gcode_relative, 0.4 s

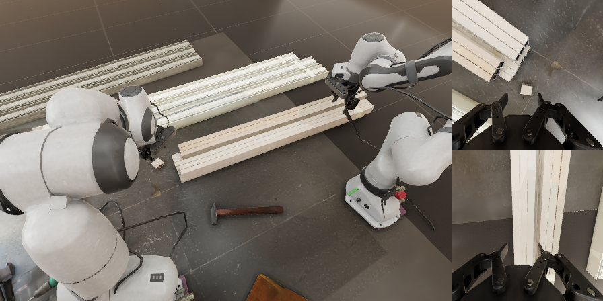R 367 -566 139, 0 -5 -100, 100 -3 0, 73. L 488 286 111, 1 0 -100, -53 85 0, 73. Camera -158 260 979, 51 -23 -83, -42 -91 0

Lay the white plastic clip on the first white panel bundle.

T1 G91 G1 X-0.4 Y0.4 Z0.3 A0.0 B0.1 C-0.2 S73.3
T2 G91 G1 X6.2 Y6.2 Z-7.3 A0.2 B-0.1 C-3.9 S72.5
